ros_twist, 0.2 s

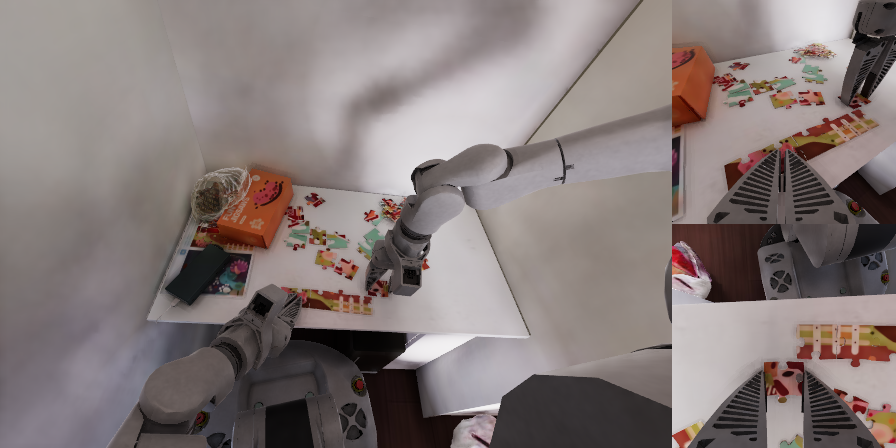R 312 -247 15, 0 0 -100, 25 97 0, 48. L 302 -35 18, 59 -50 -64, -65 -76 0, 5. Base. Head -14 52. Camera 53 9 625, 59 -23 -77, -19 -97 15

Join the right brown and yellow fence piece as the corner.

right_twist: {linear: {x: 0.000, y: 0.000, z: 0.000}, angular: {x: 0.00, y: 0.00, z: 0.00}}
right_gripper: {position: 0.045}
left_twist: {linear: {x: 0.000, y: 0.000, z: 0.000}, angular: {x: 0.00, y: 0.00, z: 0.00}}
left_gripper: {position: 0.006}
cmd_vel: {linear: {x: 0.000, y: 0.000}, angular: {z: 0.00}}
head: {pan: 0.00, tilt: 0.00}
